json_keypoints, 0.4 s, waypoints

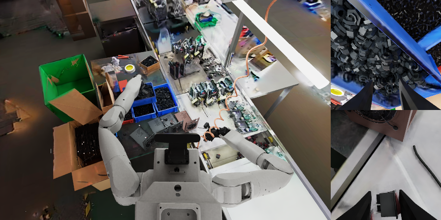R 527 -249 36, 29 56 -78, 80 -59 -12, 37. L 825 301 200, 18 15 -97, -85 52 -8, 35. Camera -175 23 1475, 55 3 -84, 3 -100 -2
{"right": {"points": [491.8, -316.1, 129.8, 504.1, -232.5, 39.9, 549.8, -266.3, 33.0]}, "left": {"points": [803.6, 283.1, 316.6, 801.8, 315.6, 197.8, 848.9, 286.7, 202.1]}}

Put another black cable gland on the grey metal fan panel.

{"right": {"points": [471.8, -375.7, 134.5, 488.8, -280.3, 62.9, 506.5, -288.6, 58.9]}, "left": {"points": [808.0, 285.3, 285.5, 804.8, 315.2, 166.0, 850.4, 282.4, 169.9]}}
